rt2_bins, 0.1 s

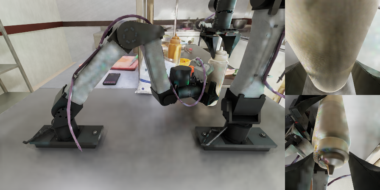R 233 -273 201, -1 0 -100, 14 -99 0, 57. L 231 -273 30, 40 -92 -5, -92 -40 0, 70. Camera -318 4 339, 86 4 -50, 3 -100 -2

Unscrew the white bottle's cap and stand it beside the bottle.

0 130 129 128 128 128 135 207 128 128 128 128 129 128 171
